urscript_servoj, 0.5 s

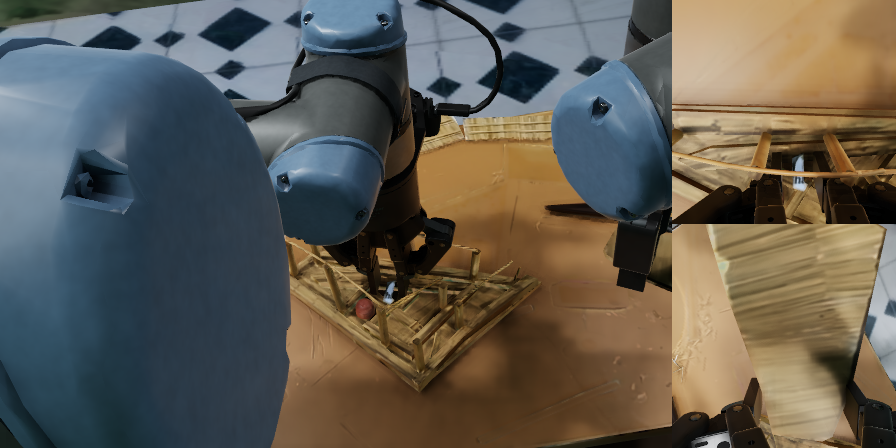R joints -62 -95 -114 -63 94 145, 463 -183 125, -8 4 -100, -88 47 9, 55. L joints -104 -118 -102 -50 90 2, 547 25 24, 0 -1 -100, -29 -96 0, 23. Camera -2 18 714, 68 6 -74, -5 -99 -13
servoj([-1.0795, -1.6606, -1.9978, -1.1065, 1.6430, 2.5354]) # right
rq_move(95) # right
servoj([-1.8209, -2.0625, -1.7767, -0.8697, 1.5724, 0.0295]) # left
rq_move(187) # left

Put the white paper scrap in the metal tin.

rq_move(139) # right
servoj([-1.8207, -2.0649, -1.7776, -0.8706, 1.5713, 0.0296]) # left
rq_move(255) # left
